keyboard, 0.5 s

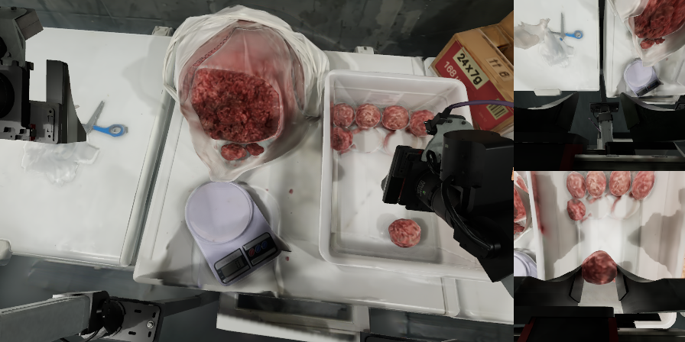R 276 531 186, 4 75 66, 99 3 -10, 57. L -305 381 220, 8 88 46, 99 -2 -14, 87. Camera 691, 0 93 37, 100 0 0

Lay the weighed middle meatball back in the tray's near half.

R> d38 f48 w3 i1 e4 x5
